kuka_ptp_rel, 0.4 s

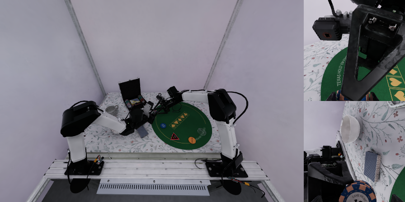R joints 32 124 95 -32 -64 20, 333 -22 139, -28 87 -40, 31 -31 -90, 79. L joints -57 110 49 51 -16 -3, 319 -4 144, 75 -65 -15, -66 -76 0, 38. Camera -162 2 651, 77 2 -64, 1 -100 -1

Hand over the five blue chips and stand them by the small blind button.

R: PTP_REL {A1 -0.05, A2 -0.06, A3 0.21, A4 -0.33, A5 -0.04, A6 -0.10}
R: GRIP(79.8)
L: GRIP(26.9)
